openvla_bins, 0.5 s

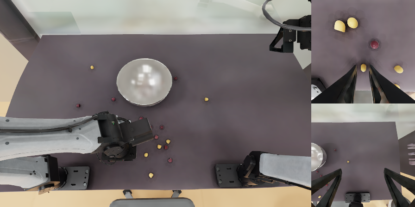R 346 -145 420, -2 -2 100, 100 -1 2, 98. L -112 176 583, -3 46 89, 100 -2 4, 30. Camera 617, 1 -45 -89

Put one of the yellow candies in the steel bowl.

128 128 128 128 128 128 255 129 126 126 128 129 129 16
